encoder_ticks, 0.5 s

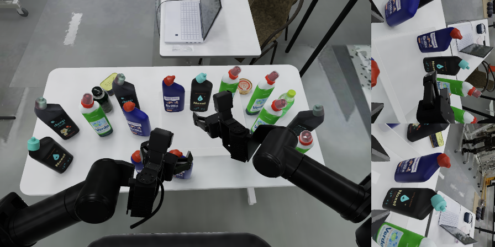R joints -38 -46 61 -107 -70 24 -31, 549 -100 187, 79 34 -51, 39 -92 0, 74. L joints -27 38 -55 -132 84 38 72, 403 15 225, 75 -26 -61, -33 -95 0, 107. Camera 146 -7 851, 47 -3 -88, -2 -100 2
1619,1524,2737,835,1253,2325,1694,74,1740,2484,1419,542,3000,2476,2871,107

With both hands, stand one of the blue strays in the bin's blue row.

1675,1428,2740,780,1334,2276,1852,69,1828,2457,1352,541,2902,2424,2912,106
